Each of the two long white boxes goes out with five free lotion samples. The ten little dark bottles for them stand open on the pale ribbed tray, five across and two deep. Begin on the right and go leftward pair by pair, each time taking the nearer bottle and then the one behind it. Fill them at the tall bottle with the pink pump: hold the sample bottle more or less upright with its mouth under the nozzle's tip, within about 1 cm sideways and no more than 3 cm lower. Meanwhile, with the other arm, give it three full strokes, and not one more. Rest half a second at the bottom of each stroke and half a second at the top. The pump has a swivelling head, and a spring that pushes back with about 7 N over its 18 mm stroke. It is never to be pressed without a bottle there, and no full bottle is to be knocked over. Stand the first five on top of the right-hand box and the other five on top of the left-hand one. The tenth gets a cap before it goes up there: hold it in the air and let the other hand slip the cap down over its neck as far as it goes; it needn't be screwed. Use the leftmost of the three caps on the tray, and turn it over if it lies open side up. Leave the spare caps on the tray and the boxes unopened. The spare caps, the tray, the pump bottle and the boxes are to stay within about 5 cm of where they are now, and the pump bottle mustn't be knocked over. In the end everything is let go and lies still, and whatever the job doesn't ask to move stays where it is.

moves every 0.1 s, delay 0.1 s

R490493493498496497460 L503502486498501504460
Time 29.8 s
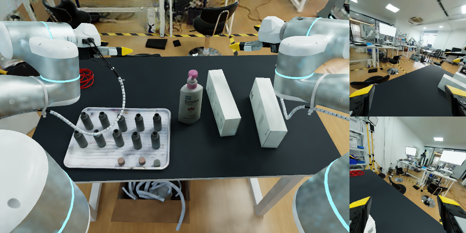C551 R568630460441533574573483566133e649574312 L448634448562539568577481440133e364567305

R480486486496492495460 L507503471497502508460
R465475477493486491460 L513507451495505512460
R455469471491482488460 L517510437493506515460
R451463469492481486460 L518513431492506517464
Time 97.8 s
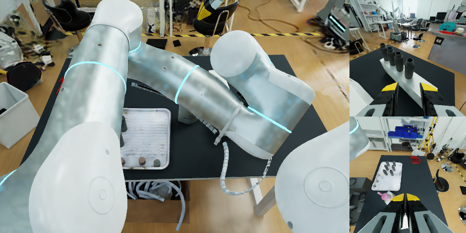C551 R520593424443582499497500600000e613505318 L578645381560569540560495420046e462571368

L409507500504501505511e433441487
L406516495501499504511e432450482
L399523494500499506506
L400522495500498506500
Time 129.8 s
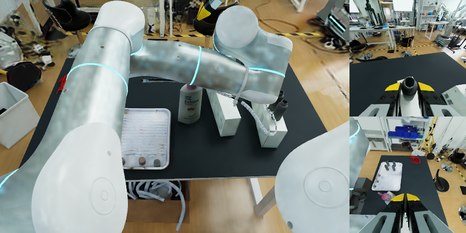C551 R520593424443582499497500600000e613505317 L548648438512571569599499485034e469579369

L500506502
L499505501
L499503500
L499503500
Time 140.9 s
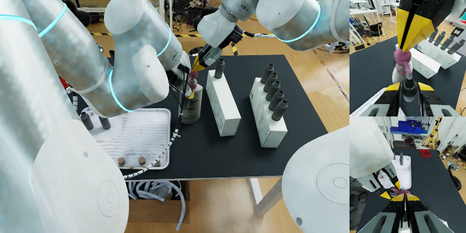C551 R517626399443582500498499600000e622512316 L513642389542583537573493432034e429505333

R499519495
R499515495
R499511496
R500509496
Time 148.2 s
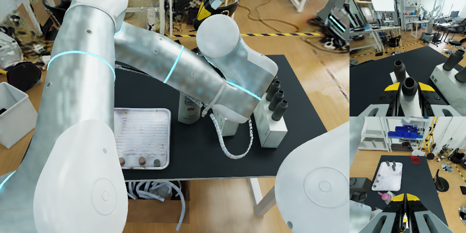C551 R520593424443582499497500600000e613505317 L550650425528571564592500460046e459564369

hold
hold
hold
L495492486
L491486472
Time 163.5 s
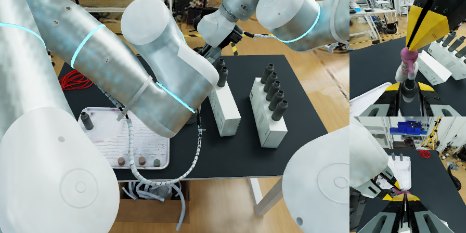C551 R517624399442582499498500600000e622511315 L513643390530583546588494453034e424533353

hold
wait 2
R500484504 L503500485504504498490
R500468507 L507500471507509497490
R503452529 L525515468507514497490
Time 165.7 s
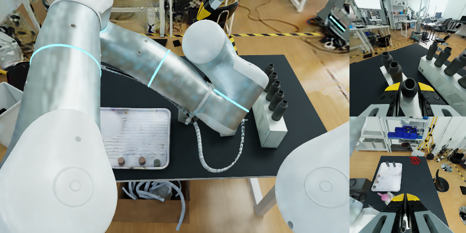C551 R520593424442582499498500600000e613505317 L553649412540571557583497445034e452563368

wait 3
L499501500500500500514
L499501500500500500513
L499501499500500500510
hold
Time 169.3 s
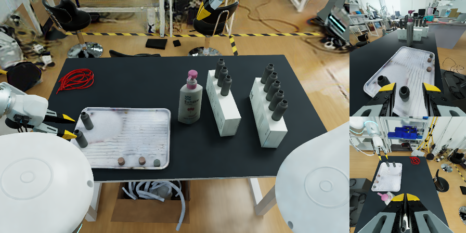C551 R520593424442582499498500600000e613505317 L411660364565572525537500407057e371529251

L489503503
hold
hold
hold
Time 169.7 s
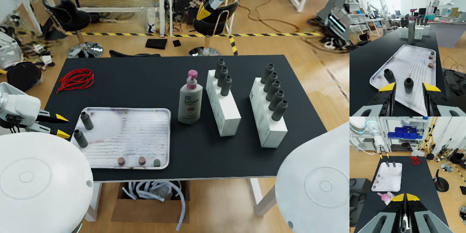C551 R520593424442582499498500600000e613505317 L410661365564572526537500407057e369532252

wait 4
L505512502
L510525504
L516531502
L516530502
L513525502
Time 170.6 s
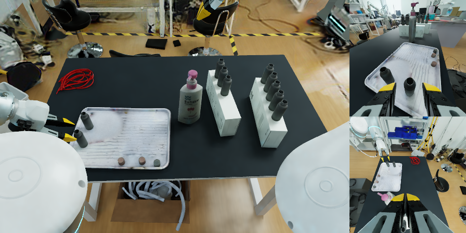C551 R520593424442582499498500600000e613505317 L414671367565572526537500407057e366538257

L512521502
L507512501500501500460
L503505500500501500460
L499501500500500501471
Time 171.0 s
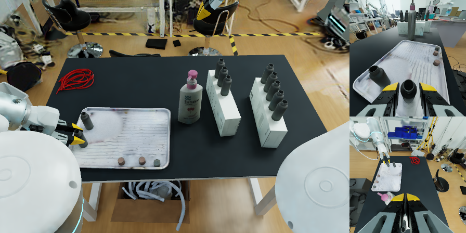C551 R520593424442582499498500600000e613505317 L417675367565572525536500407035e364542260

L498501500500500501479
L498501500500500500480
L498501500500500500480
R500506493 L512491502
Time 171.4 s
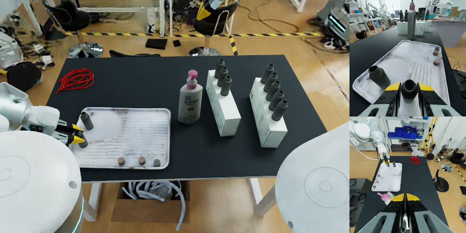C551 R520593424442582499498500600000e614505317 L417675368565572525537500407035e364540261

R499512487 L525480504
R498521476 L548471508
R498526470 L563468511
R497529464 L575469510500500500490
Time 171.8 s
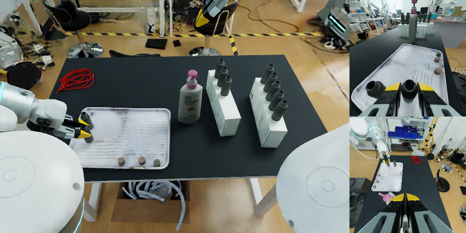C551 R518599417442582500498499600000e616506315 L430667371564572527539500408035e365537266

R497531462 L578472510498497501490
R498528466 L582476507497493502490
R498525471 L585479506496491502490
R499520480 L590482502495492502490
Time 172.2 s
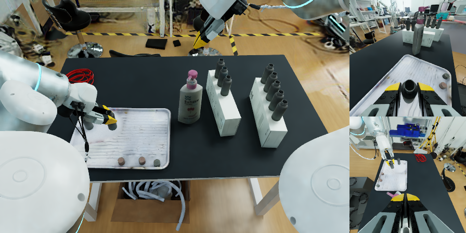C551 R517610405442582499498499600000e620507312 L454656378556575536555498417035e372531288

R499518484 L589484502495492503490
R500517489 L590486501494493503490
R500518490 L591487500494494503490
R500520492 L589485502496493503490
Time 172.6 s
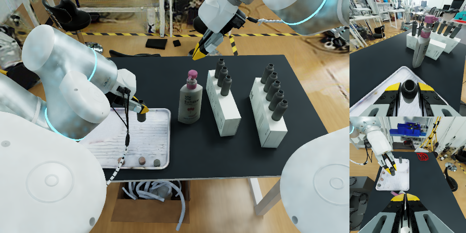C551 R517616400442582500498499600000e621509312 L481649383544580540572495431035e396519320

R500521493 L589484502496493503490
R500520495 L575485502497496502490e595464522
R500518496 L561483505500499501490
R500511498 L536487514
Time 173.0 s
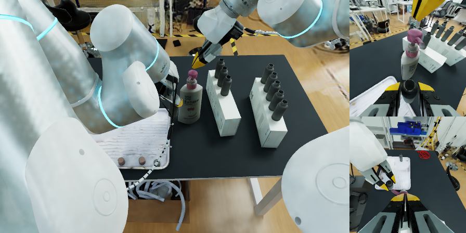C551 R517624399442582499498500600000e622511314 L509645385536584540580494440035e430506334

R500505498 L523490521
L509494517
L503496508
hold
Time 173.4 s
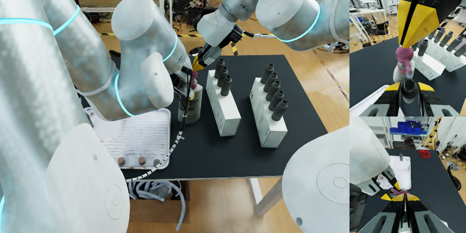C551 R516624399442582499498500600000e622512315 L513643389537583541579494440035e437503335

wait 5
R500509499
R500518497
R500519495
R500514494
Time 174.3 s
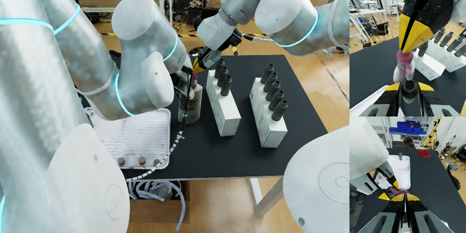C551 R517628399442581500498499600000e622513317 L513643390537583541580495440035e437503334

R500509496
R500508497
R500506497
R500506496
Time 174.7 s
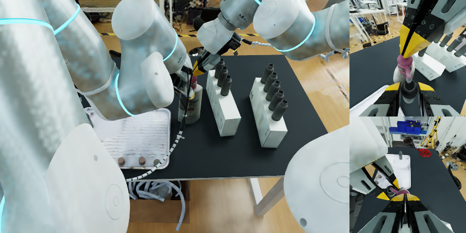C551 R517630399442581500498499600000e622514317 L513643389537583541580495440035e437503334

R500506496
R500505495
R500505495
R500506495
R500498495
R500490495
R500484498
R500483503
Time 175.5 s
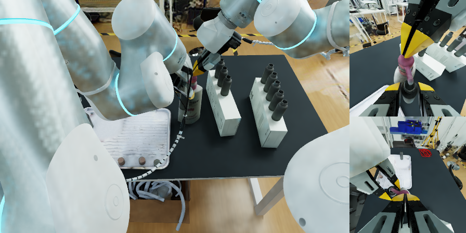C551 R516627398442581499498500600000e622513316 L513643389537583541580495440035e437503334

R500490503
R500496501
hold
hold
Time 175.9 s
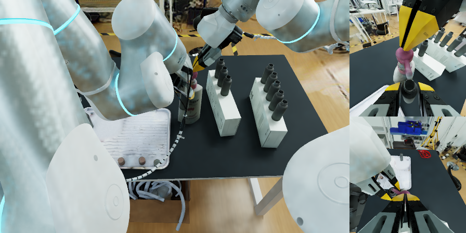C551 R517625399442582499498500600000e622512315 L513643389537583541580495440035e437503334

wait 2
R500508499
R500518497
R500519495
R500516495
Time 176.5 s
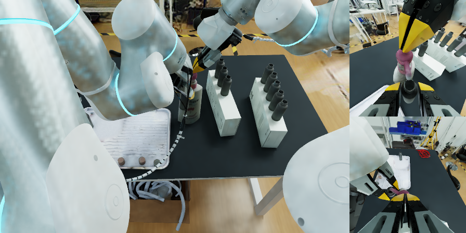C551 R517628399442581500498499600000e622513317 L513643389537583541580495440035e437503334

R500511497
R500509497
R500506497
R501506497
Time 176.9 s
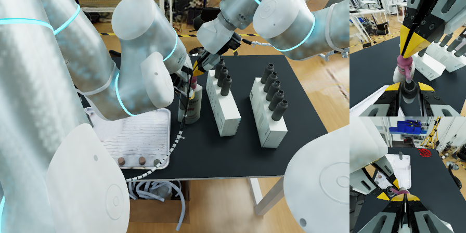C551 R517630399442581500499499600000e622513317 L513643389537583541580495440035e437503334

R501506496
R500506496
R500506496
R500506495
R500498495
R500490495
R500485499
R500484503
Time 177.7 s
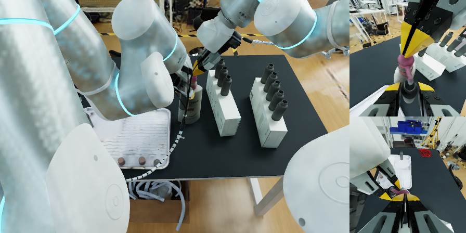C551 R516626398442581499498500600000e622512316 L513643389537583541580495440035e437503334

R500491502
R500497501
hold
hold
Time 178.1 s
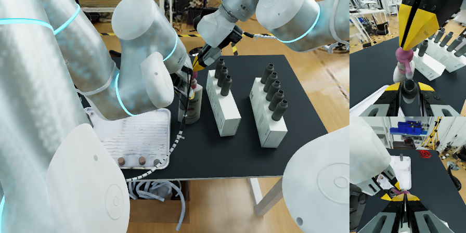C551 R517624399442582499498500600000e622512315 L513643389537583541580495440035e437503334

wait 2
R500509499
R501518497
R501519495
R500516494 Le497504503
R500511496 Le497504504
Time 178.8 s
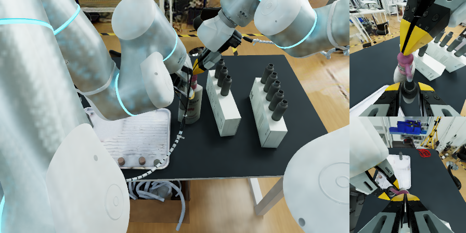C551 R517629399442581500498499600000e622513317 L512642390536583542580496440035e437504335

R500510496 L507500495
R500507496
R500506496 L498501501
R500506496 L498501501
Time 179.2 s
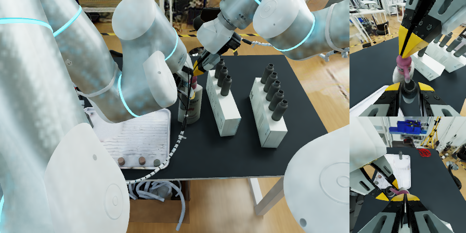C551 R517630399442581500499499600000e622514318 L513643389537583541580495440035e436504335

R500506495
R500506495
R500506495
R500506495
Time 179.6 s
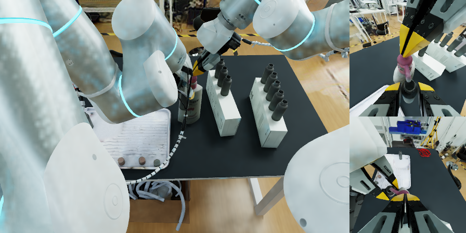C551 R517630399442581500499499600000e622513318 L513643390537583541580495440035e436504335

R500506495
R500506495
R500506495
R500498495
R500490495
R500485499
R500484502
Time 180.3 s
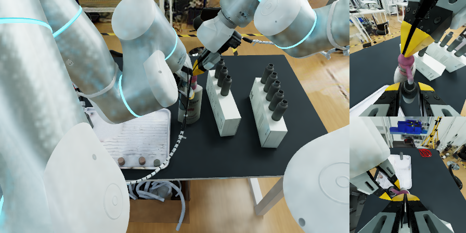C551 R516626398442581499498500600000e622513316 L513643390537583541580495440035e436504335

R501492501
R501497500
hold
hold
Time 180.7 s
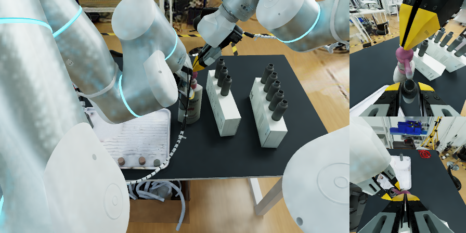C551 R517624399442582499498500600000e622511314 L513643390537583541580495440035e437506338

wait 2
R500484504 L505498486504498498490
R500468507 L510497471509496496490
R503452529 L538507472510496495490e525556555
R506448544 L562515485510496494490e541593576
R507447555 L586519499503501494490
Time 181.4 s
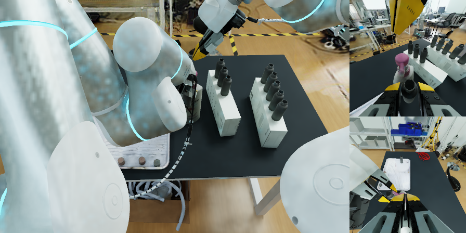C551 R518609406442582497497501600000e619508313 L520638389534570563586505448035e442520349

R507451554 L590523508496504495490
R504464542 L576510526499503495490e527563529
R503474532 L566508529499501495490e523558522
R501488515 L543510521498499496490
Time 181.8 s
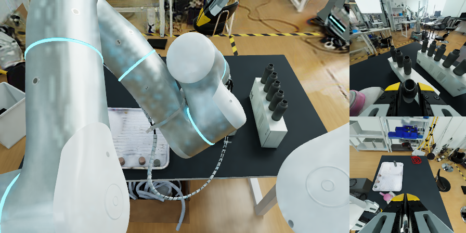C551 R520593423442582499498500600000e614505316 L549645397539571559583501444035e454547365

R500496506 L530507513499499496490
L512510507e504528506
L506512504e500527505
L502512500
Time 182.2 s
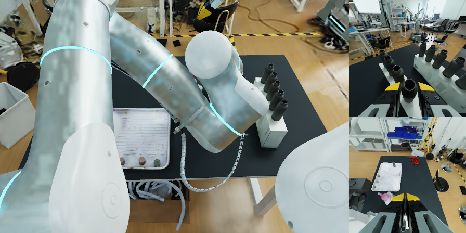C551 R520593424442582499498500600000e613505317 L555646400541569559583499445035e457556368

L498510499
L499502501
hold
hold
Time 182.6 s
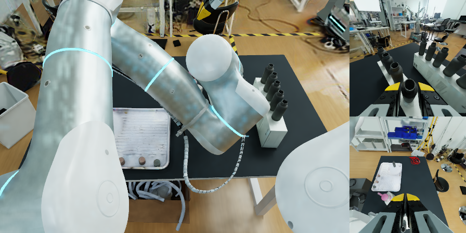C551 R520593424442582499498500600000e613505317 L554649400540570559583499445035e457559368

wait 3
L500501500500500500514
L500501500500500500513
L500501500499500500510
hold
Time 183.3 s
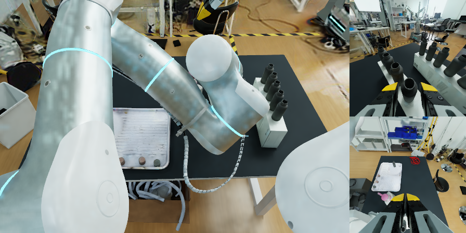C551 R520593424442582499498500600000e613505317 L554650400540571558583499445046e457558368

hold
L500498500
L491492488
L482486476
L464486462501504501500e471478493
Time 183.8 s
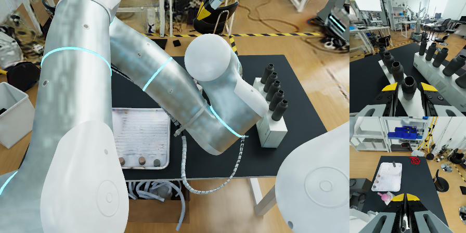C551 R520593424442582499498500600000e613505317 L552646396540570559584498446046e453555367

L450489455501507501500e458472489
L432503457499513503500
L422511463499518505500
L404513484501516507511e402456452
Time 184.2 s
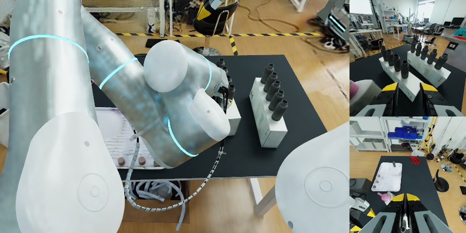C551 R520593424442582499498500600000e613505317 L534642378556567548567497426049e429543357

L399515495501515505511e383473436
L395517503500509503506e376488422
L386519511500503503500e378499406
L386519516500498503500
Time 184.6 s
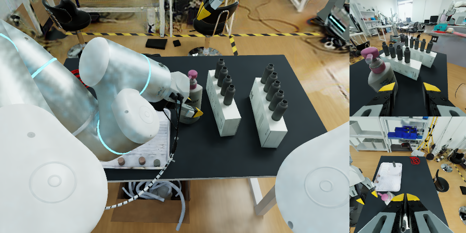C551 R520593424442582499498500600000e613505317 L510645375564568537551499414057e398537336

L396513519500496501500
L406508520501498499500
L407505523501498499500
L407504524501497499500
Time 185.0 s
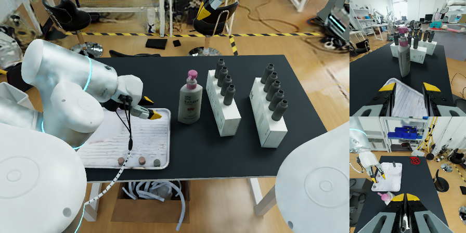C551 R520593424442582499498500600000e613505317 L475651379566568532545498411057e369541296

L409504523502497499500
L412505521503498499500
L413507519502499499500
L413509517501500500500
